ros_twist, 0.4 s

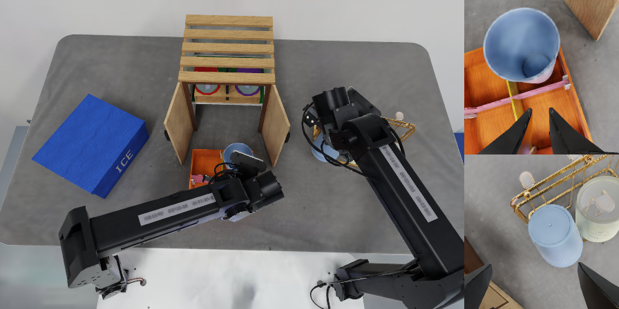R 350 -242 219, 51 -23 -83, -64 -74 -19, 75. L 239 -16 135, 53 -2 -85, -27 -95 -15, 15. Camera 1 1 855, 40 0 -92, 2 -100 1

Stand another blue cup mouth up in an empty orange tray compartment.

right_twist: {linear: {x: 0.016, y: -0.011, z: -0.027}, angular: {x: -0.28, y: 0.06, z: -0.06}}
right_gripper: {position: 0.075}
left_twist: {linear: {x: -0.015, y: 0.011, z: 0.000}, angular: {x: 0.00, y: 0.00, z: 0.00}}
left_gripper: {position: 0.015}
